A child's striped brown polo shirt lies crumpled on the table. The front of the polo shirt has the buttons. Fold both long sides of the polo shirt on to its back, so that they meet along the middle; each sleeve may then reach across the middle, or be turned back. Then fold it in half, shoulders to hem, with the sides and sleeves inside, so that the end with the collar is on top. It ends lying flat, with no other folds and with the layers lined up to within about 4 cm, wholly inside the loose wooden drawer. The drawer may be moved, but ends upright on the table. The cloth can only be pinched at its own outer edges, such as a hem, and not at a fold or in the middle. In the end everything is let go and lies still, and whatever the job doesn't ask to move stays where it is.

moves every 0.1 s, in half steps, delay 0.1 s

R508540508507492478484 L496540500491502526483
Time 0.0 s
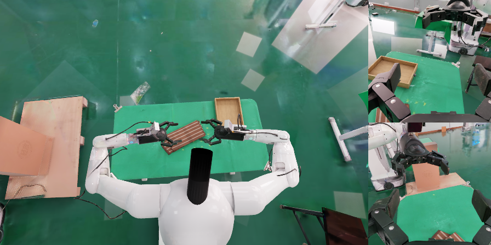C570 R520746330401510511512513598100e628735270 L504748327598515516518484403100e400737261

R517580517516482455484 L492580500479504551483
R523588527521480447473 L482590505481508559472
R521584527521480449481 L481586509483510557481
R519586527521478449474e484438571 L490580507481512557474
R519588527521478449482e480436565 L496576506481514559482e551424625
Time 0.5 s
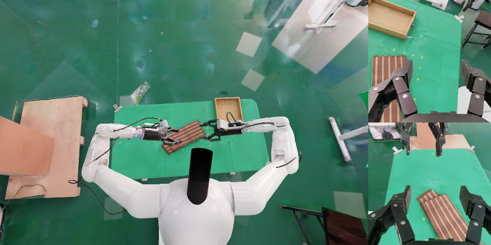C570 R526768333412547500498497600067e625726285 L502771326582557503523472407066e401725275

R522586531521480453477 L496580506483510557477e558426611
R519588527518480455485 L494584508487506553485
R517590525516482459483 L496590504491504548483
R517590527514482465490e466476540 L496596500494504544489
R519594525512484469489e466480536 L494604500498504538490e567486552
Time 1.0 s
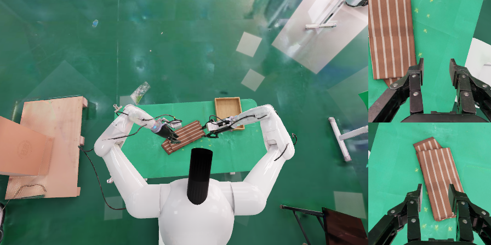C570 R532794340439579496477487597037e617717299 L499797327546588489535471411035e416714299

R518592529512488471494 L496606500500502534495e564492541
R517594527507488474495 L494608502500500528500
R515594523505488478500 L496610500501500524500
R517598521505488480500 L492616494501498522500
R517600519505488482500 L496616492501500522500
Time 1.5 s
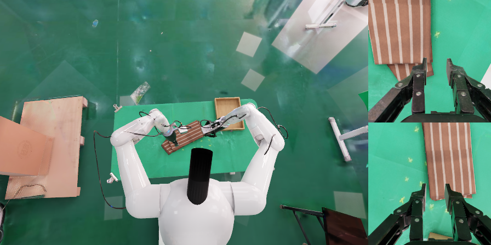C570 R539818347460591497464487592028e607718306 L495826328520597490544482412029e431717308

R517600519503490482500 L502568492499502512500e544524510
R515600519503490482500e439526521 L510520493
R503558510503494490500 L506500502
R496516502
hold
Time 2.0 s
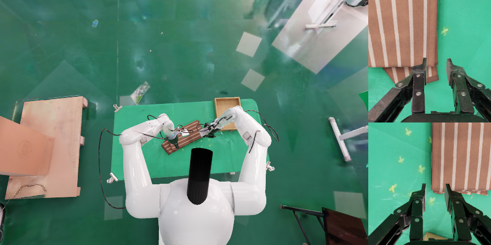C570 R543839351472596498455489589028e596724310 L495838327513599490545485412029e438722309

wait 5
R492524500 L500522496506500504500
R486546497 L502544494512502509500
R490536493 L503536490508504504500
R490530493 L504530492506504504500
R490532497498502500500 L498534496508502506500
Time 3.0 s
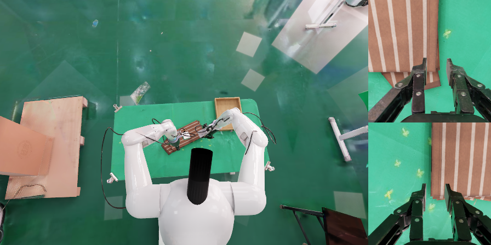C570 R541845352472596498455489589028e593727310 L495844327509600496545492411029e440725308

R490532493 L503534490506504504500
R490524495 L504526492504502502500
R492520498 L502522496
R494518498 L502518494
R494516498 L500516496
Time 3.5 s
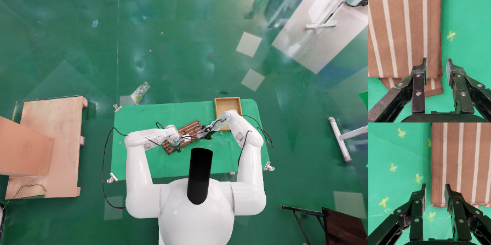C570 R540851351472596497456490589028e589730310 L496851326506600500544497410029e442730307

R496516498 L500516498
R496516498 L500518498
R494514498 L500516498
R496508498500500500472 L500510498500500500472
R498502498500500500472 L500504498500500500472
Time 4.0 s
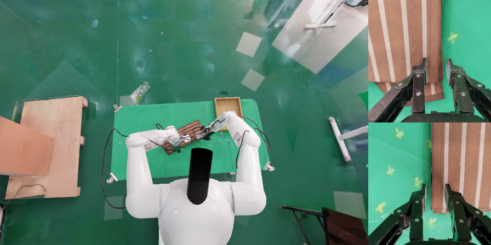C570 R539855351472596497456490589022e587732310 L496854326506600500544497410023e443731306

R500500498500500500484 L500502498500500500484
R502500498500500500489 L500502498500500500490
R504502498500500500489 L500502498500500500490
R504502498500500500489 L500502496500500500490
hold
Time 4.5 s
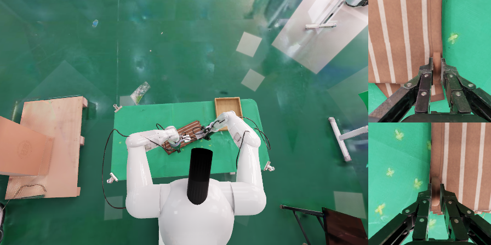C570 R538855351472596497456489589012e587732310 L496855326506600500544497410012e443732306

hold
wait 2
R500488506 L494488504
R497478510500500502490 L492476508496500500490
R495456522504500506490 L483454519494498500490
R496440528504500508490 L476436529494494502490
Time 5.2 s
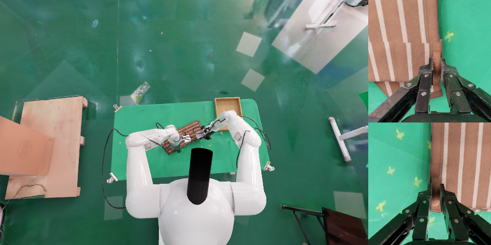C570 R538852352471596497455489589012e588730310 L495852326506600497542495410012e442729307

R498420534504502508490 L474416533494496502490
R494406536504502506490 L476402535494496500490
R492396532504500504490 L482394533
R491392526 L484392529
R489392523 L489392523
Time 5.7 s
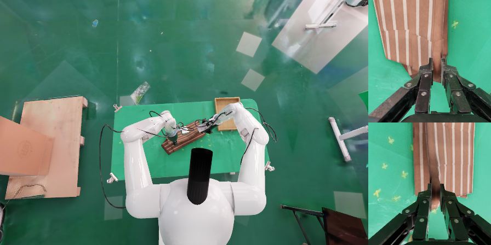C570 R537831358467594500456485589012e593720313 L491830332506600492545491411012e441715312

R489390521 L489390523
R489390519 L491390522504500500490e488402505
R487388517 L491388522506500500490e488396499
R487390513e493420512 L491388522508498500490
R487390511e492416508 L491390518508498498490
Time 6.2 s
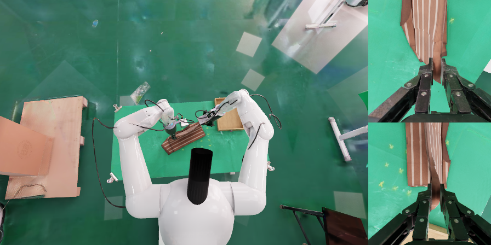C570 R536804362467594500456485589012e592705317 L489803336505600494545492411012e439694313

R493402512 L495404512508500498490
R493416510 L495416512508500500490e495418482
R494440506 L496438508e499426482
R492456504 L497452512
R492476502e498472498 L500476506
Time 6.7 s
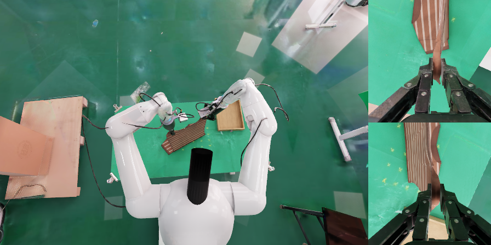C570 R535784364467594500456484589012e588690318 L488783338505600499545497411012e438678310

R492488502e502482498 L502490500
R496494504 L502496498
R496496502
R496496502
R496496502
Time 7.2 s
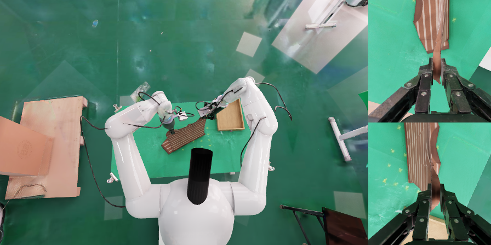C570 R534783364466594500456484589012e588687318 L487781338505600499545497411012e438676310

R498496500
hold
hold
hold
hold
R504492494500506502490 L502492504502504498490
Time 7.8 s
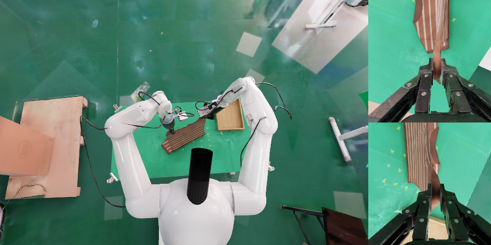C570 R534782365466594500456484588012e588687318 L487781338505600499545497411012e438675310

R509482488498510502490 L504482508504510498490
R517468485496516504490 L505468516508516498490
R519458477494522506490 L505456520510520499490e497452480
R528444467492528508490e560456465 L509442526512528497490e495440474
R534434462490532507490e566446458 L508430536516532497490
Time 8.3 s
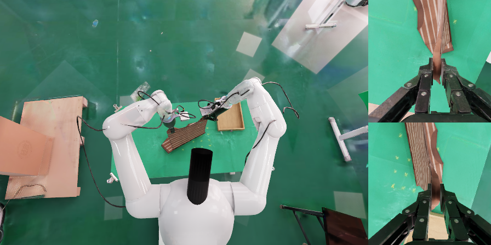C570 R537775359463593501470487595012e596684314 L489774340507600504529502404012e438670308

R536430462489536509490 L514430537516534497490
R534436460487538509490 L516436535516534495490
R532446460483538511490 L522444533516534495490e491466477
R526452461483536513490e545468454 L522450533516532495490e493466478
R522460461481536513490e543470454 L528458534514530495490
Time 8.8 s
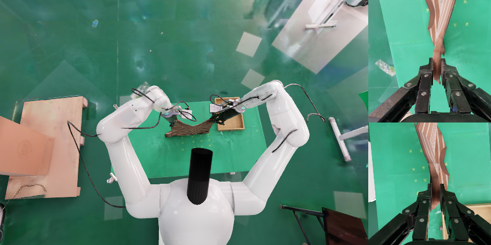C570 R544759348456590503505499600012e611675304 L494759347513598515495515401012e437661303

R518464465481536513490 L532466532514532495490
R516470465479534515490 L536470530514532495490
R518472463477534515490 L536470530514532493490
R518474463477536515490e539490450 L534472530512532493490e496496496
R518472463479536515490e541488444 L532474530512530495490e500494496
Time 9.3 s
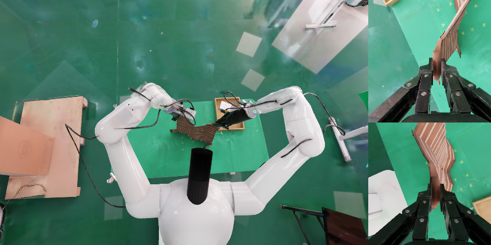C570 R548751338446584501536521591012e621672294 L503750354523595521464529411012e437660302

R516468465481536515490 L534472532514528495490
R516470465481534515490 L541472528514532495490
R516476467479534517490 L545476522514530493490
R516480467479532521490 L547482519512528493490
R514484469479530523490 L549486519514528493490
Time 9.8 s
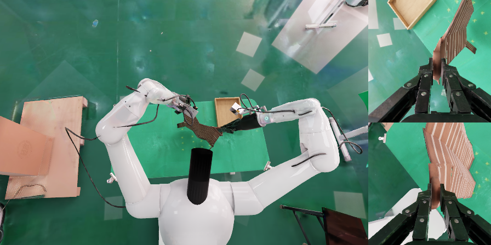C570 R551744329436576505557544569012e631674280 L512743360534590525442542430012e438660303

R514486471479528525490e533530446 L553488517514526493490
R511490475478526529490 L559492511516524493490
R509492478480528531490 L563496511516522493490
R511496479478528531490 L564496507517524491490
R511498477478526533490 L562498507517522491490
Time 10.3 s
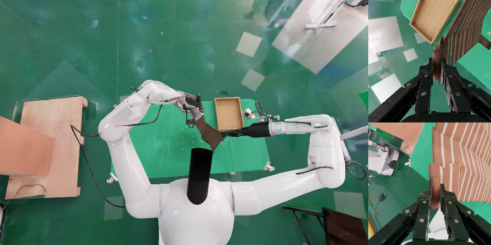C570 R553740322421560510557569544012e639683266 L527741364546584529430554454012e438665305

R511498479478526533490 L564498507517520491490
R513498479478526533490 L561496511517520491490
R511496479480526533490 L562496509517522491490
R511498481480526531490 L564498505517522491490
R511500481480524529490 L562500505514520493490
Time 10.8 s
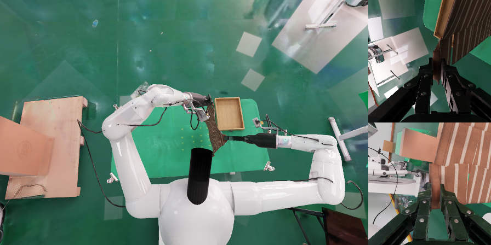C570 R555738317409538520541589518012e643694251 L543739366559575530427565479012e438671308

R511498481480522529490 L558500505514520493490
R509500484485516521490 L546500504510514493490
R507500488489512515490 L530502504506508494490
R502500494494506508490 L514500505
L504500504
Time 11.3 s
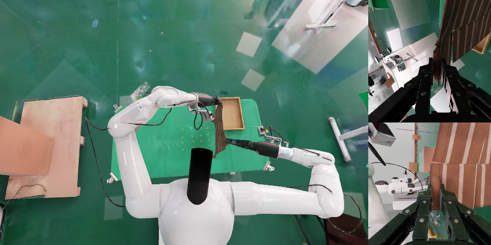C570 R557737314407523530525597502012e643699240 L554739367566569529429570495012e441677311

L502500504
L500502504
L500502504
hold
hold
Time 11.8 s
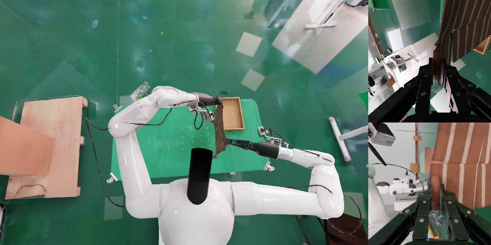C570 R558737313407523530524597501012e643699239 L555739367567569529429570496012e441678311

hold
hold
hold
hold
hold
